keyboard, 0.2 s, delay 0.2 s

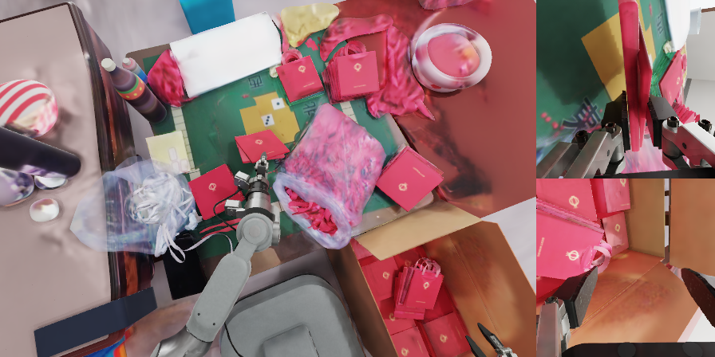R 564 727 -278, -12 67 73, -11 -74 66, 79. L -13 766 237, 9 55 83, 6 -84 54, 13. Camera 859, 0 98 20, 100 0 0

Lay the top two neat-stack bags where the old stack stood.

L> f8 x13
